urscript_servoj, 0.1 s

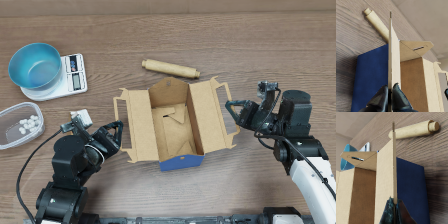R joints 1 65 35 -8 -40 33, 311 -143 187, 61 65 -45, 10 -63 -77, 3. L joints -10 36 25 -16 17 -52, 257 155 203, 79 -43 -43, 9 -61 78, 2. Camera 26 22 900, 36 0 -93, -2 -100 -1
servoj([0.0212, 1.1350, 0.6158, -0.1427, -0.7024, 0.5844]) # right
rq_move(248) # right
servoj([-0.1695, 0.6349, 0.4422, -0.2759, 0.2938, -0.9141]) # left
rq_move(248) # left

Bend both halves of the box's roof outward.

servoj([-0.0280, 1.1582, 0.5645, -0.0739, -0.7886, 0.6432]) # right
rq_move(255) # right
servoj([-0.1036, 0.6241, 0.3732, -0.2148, 0.4027, -0.9321]) # left
rq_move(255) # left
